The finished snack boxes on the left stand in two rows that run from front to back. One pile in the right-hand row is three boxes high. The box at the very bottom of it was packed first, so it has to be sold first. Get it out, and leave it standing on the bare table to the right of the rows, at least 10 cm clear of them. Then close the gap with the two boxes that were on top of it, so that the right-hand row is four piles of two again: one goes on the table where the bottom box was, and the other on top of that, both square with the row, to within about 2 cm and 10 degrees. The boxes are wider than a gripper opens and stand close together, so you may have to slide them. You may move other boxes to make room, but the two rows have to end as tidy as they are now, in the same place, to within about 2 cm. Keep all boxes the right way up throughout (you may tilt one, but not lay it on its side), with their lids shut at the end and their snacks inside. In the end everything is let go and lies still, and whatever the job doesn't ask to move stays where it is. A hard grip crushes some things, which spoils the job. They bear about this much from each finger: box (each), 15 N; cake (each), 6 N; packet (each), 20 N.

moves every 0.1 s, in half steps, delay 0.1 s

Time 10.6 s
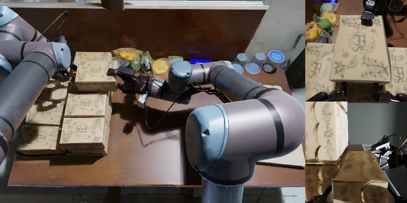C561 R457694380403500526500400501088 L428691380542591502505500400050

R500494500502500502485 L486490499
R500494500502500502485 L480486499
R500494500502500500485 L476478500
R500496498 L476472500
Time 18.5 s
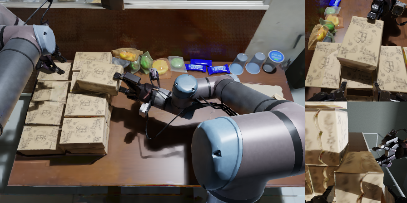C561 R463693376410500543500400500087 L419679380542591502505500400050

R482498503500508500500
R488498503
R494498502
R496498502
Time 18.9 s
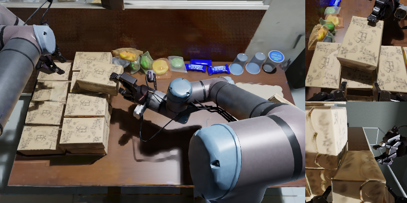C561 R461693376411500546500400500087 L419679380542591502505500400050

R498498502500500500485
R498498502500500500485
R498496500500500500485
R498496500
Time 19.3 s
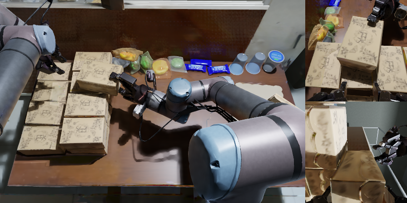C561 R460693376411500547500400500075 L419679380542591502505500400050

R500492500
R500488500
R502482500505500508500
R506478498509500517500
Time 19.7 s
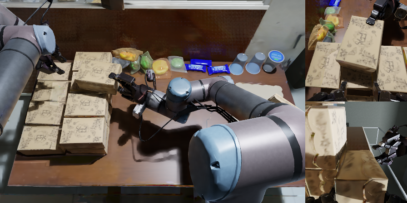C561 R460692376412500547500400500073 L419679380542591502505500400050

R506456498509500515500
R506440496507500514500
R504446498505500508500
R504458498
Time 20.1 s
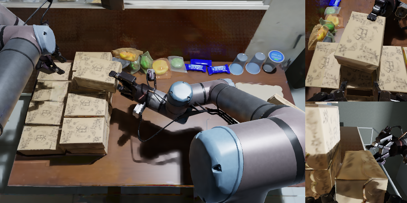C561 R461687376412493546506400497073 L419679380542591502505500400050

R502476500
R502488500
R502494500
R502496502
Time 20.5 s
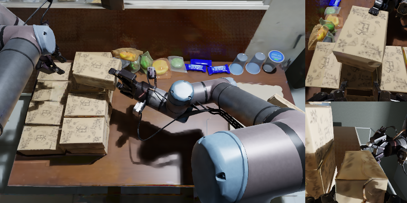C561 R461684376412492546507400497073 L419679380542591502505500400050

R502496502
hold
hold
hold
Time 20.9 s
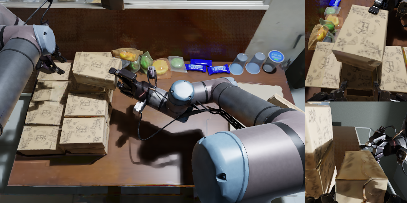C561 R461684376412492546507400496073 L419679380542591502505500400050

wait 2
R496504470500496500500
R489510401498486498500
R482520309496474496500
R480530225496462496500
R485526260496468496500
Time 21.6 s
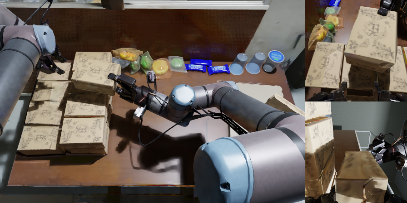C561 R460685363409493540506400498073 L419679380542591502505500400050

R490530248496466496500
R497526290498472496500
R499520346498480498500
R501514398498486498500
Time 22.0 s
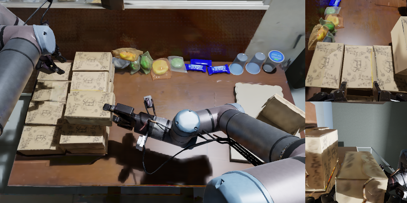C561 R458688334404495528505400500073 L419679380542591502505500400050

R500508444500492500500
R500506470
R499504486
R499502492
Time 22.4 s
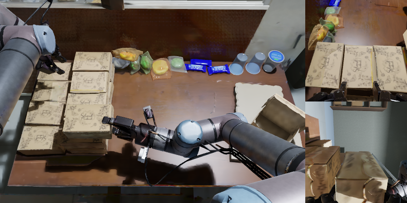C561 R459689328403495525505400500073 L419679380542591502505500400050

R500502496
hold
hold
hold
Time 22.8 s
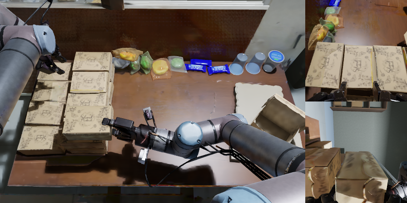C561 R459689327403495525505400500073 L419679380542591502505500400050

hold
R498508502500500496500 L496512500
R498514502 L492522501
R498522502499500492500 L490534501
R498526502499500492500 L486542499
R498524502500500494515 L486546499
R498518500500500496515 L486548499
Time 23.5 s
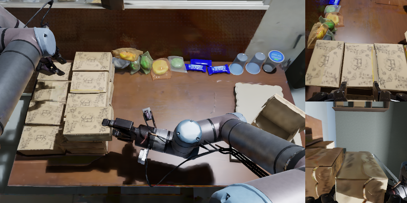C561 R458692327403498525502400500073 L418683380542591502505500400050

R498514500500500498515 L486548499
R498510502500500498515 L486548499
R500508502 L488538499
R510506499 L488536499
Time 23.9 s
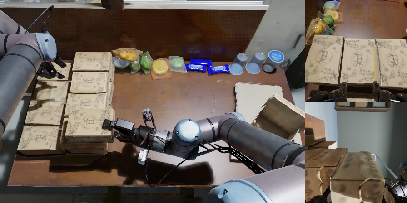C561 R458693327403499525501400500087 L416688380542591502505500400050

R518504497 L490534499
R526502494 L490532499
R527500492 L490532499
R530500494 L490530499
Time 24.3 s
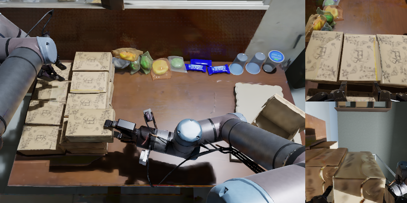C561 R460693327403499525501400500087 L415691380542591502505500400050

R528500494 L490528499
R526500494 L492526499
R524500494 L492524499
R522500494 L494522498
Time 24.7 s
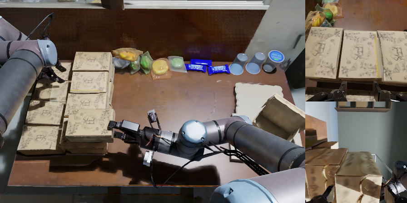C561 R463693326403499525501400500087 L414694380542591502505500400050

R520500495 L494520498
R518500497 L494520498
R516500497 L494518498
R514500497 L496516498
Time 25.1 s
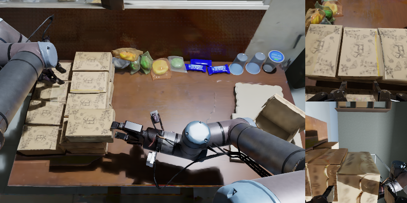C561 R465693325403499525501400500087 L414697380542591502505500400050

R512500497 L496514498
R512500497 L496514498
R510500497 L496512498
R510500497 L496512498
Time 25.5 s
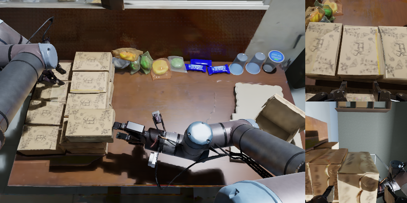C561 R467693325403499525501400500087 L413698380542591502505500400050

R510500497 L496512498
R510500499 L498510498
R510500499 L498510498
R510500499 L498510498
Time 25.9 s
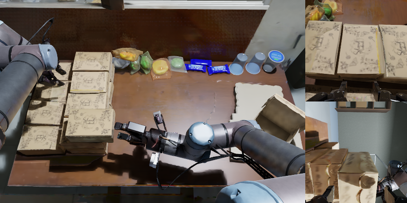C561 R468693325403499525501400500087 L413699380542591502505500400050

R510500497 L498510498
R508500497 L496510498
R508500497 L496510498
R508500497 L496510498
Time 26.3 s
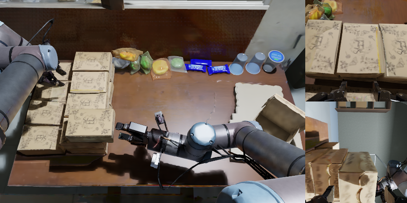C561 R469693324403499525501400500087 L413700380542591502505500400050

R506500500 L498510498
R506500500 L498508498
L498506500
L500504500
